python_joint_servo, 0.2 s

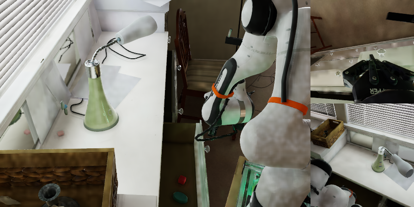R joints -72 41 7 -137 -12 189 -61, 259 -424 -127, 17 -11 -98, -10 99 -13, 0. Camera 117 539 785, 31 -72 -62, -92 -39 0
arm.servo_j([-1.250, 0.716, 0.127, -2.399, -0.205, 3.304, -1.068])
arm.gripper.move(0.000)

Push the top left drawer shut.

arm.servo_j([-1.188, 0.811, 0.105, -2.322, -0.195, 3.336, -1.063])
